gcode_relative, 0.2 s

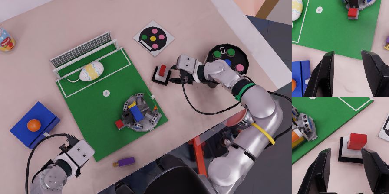R 353 -228 97, 58 55 -60, 72 -69 5, 41. L 271 138 161, 36 -53 -76, -93 -23 -28, 35. Camera 93 36 915, 27 -17 -95, -52 -85 0

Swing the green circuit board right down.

T1 G91 G1 X-8.0 Y12.3 Z5.1 A-6.1 B4.1 C3.7 S36.4
T2 G91 G1 X2.1 Y-2.8 Z0.9 A-4.9 B1.6 C5.9 S32.5
